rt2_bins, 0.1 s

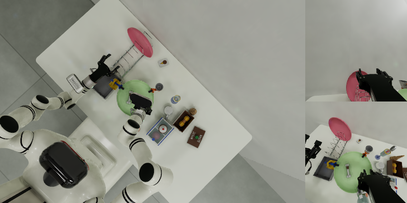R 399 -44 164, 36 11 -93, 33 -94 1, 22. L 447 217 212, 94 -17 29, -18 -98 1, 67. Camera 368 -105 1354, 6 4 -100, 68 -73 1

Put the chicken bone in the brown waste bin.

0 126 133 127 128 129 129 173 128 128 128 128 128 128 0
